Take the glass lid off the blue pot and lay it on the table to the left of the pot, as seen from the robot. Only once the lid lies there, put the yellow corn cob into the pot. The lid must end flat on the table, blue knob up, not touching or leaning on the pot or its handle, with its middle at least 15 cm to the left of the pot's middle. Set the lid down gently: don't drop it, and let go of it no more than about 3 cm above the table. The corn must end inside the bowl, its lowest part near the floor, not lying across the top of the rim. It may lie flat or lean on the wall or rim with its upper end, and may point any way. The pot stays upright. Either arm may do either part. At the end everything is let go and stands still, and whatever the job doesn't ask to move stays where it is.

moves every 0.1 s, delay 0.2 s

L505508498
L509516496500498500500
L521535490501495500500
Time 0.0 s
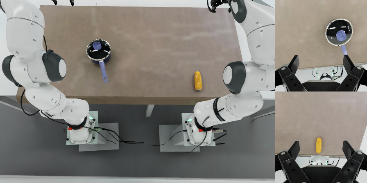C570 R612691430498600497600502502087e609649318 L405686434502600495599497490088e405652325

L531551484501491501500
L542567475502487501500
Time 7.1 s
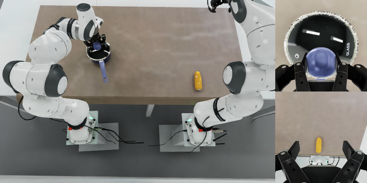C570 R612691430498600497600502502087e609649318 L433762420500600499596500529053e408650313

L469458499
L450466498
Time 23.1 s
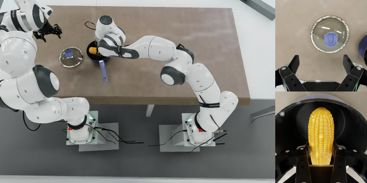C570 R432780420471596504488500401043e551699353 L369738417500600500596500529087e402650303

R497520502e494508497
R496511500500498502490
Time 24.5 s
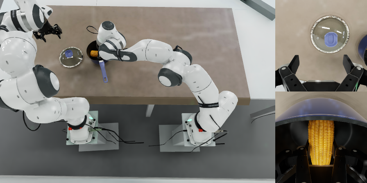C570 R431787421469595503489500401043e549702352 L369738417500600500596500529087e402650303

R503492499500500500516
R506484499500500500513
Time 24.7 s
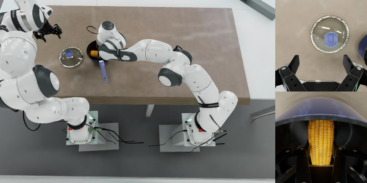C570 R431787421469595503489500401045e549702352 L369738417500600500596500529087e402650303

R513462498
R521441497
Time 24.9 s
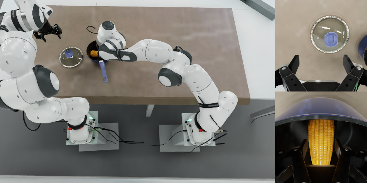C570 R431787421469595503489500401059e549702352 L369738417500600500596500529087e402650303

R532422494
R541411490498500497500e532431480
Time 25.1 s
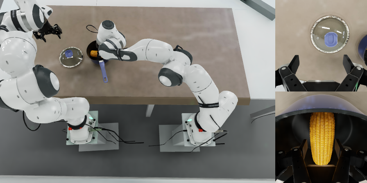C570 R431784421468595504488500401059e550700352 L369738417500600500596500529087e402650303

R556414482498499497500e542422473
R567422478499499496500
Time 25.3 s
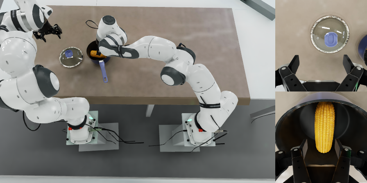C570 R433772422467594505488501401059e552694351 L369738417500600500596500529087e402650303

R572442474499500496500
R574458471498500496500
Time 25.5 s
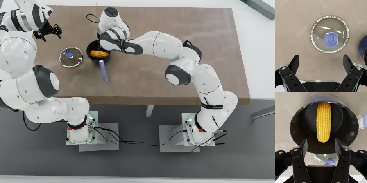C570 R438759422466594504489501401059e557685348 L369738417500600500596500529087e402650303

R564474473498500496500
R552484477499500497500
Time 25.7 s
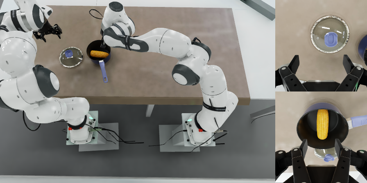C570 R448747419467594504489501401059e565673343 L369738417500600500596500529087e402650303

R535492483
R521497488
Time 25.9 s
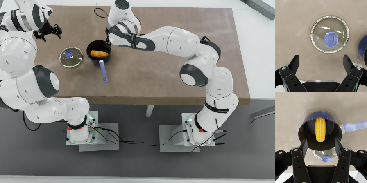C570 R456744416468595504489500401059e570667339 L369738417500600500596500529087e402650303

R512499492
R508499495
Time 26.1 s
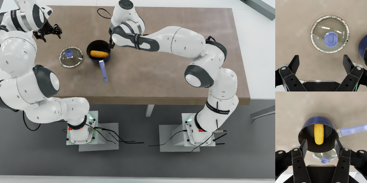C570 R459743414469595504489500401059e573664338 L369738417500600500596500529087e402650303

R507498496
R506496496
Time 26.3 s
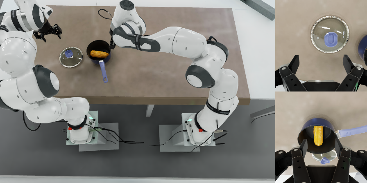C570 R460744414469595504489500401059e573664337 L369738417500600500596500529087e402650303

R505495497
R504496498
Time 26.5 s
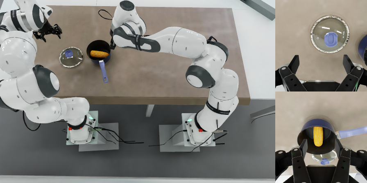C570 R460744414469595504489500401059e573664337 L369738417500600500596500529087e402650303

R502498498
hold
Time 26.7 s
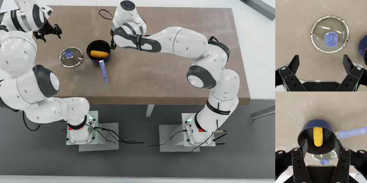C570 R461743413469595504488500401059e574663336 L369738417500600500596500529087e402650303

R499502500
R498502500
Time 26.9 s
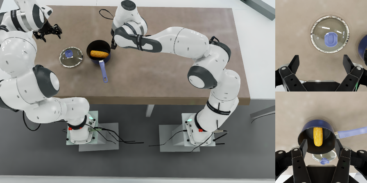C570 R462743413469595504489500401059e575662336 L369738417500600500596500529087e402650303

R498501501
R498501501
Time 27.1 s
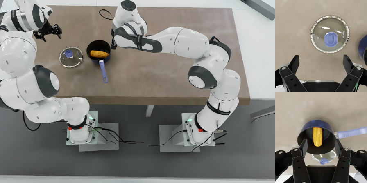C570 R462743413469595504489500401059e575662336 L369738417500600500596500529087e402650303

R498501502
R498501502
R498501502
R498501501
R498501501
R498501501
R498501502
R498501502
R498500502
R498499502
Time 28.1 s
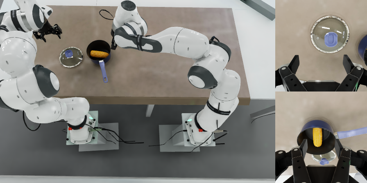C570 R462743413469595503489500401059e575662336 L369738417500600500596500529087e402650303

R498498502
R498498501
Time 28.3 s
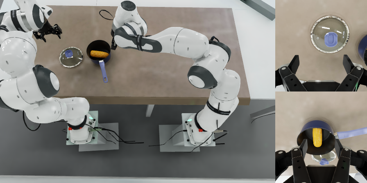C570 R462743413469595503489500401059e575663336 L369738417500600500596500529087e402650303

R499499501
hold
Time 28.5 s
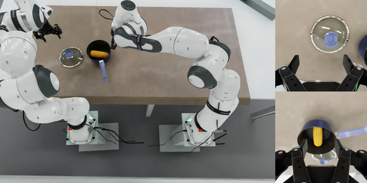C570 R461743413469595504489500401059e575663336 L369738417500600500596500529087e402650303

done
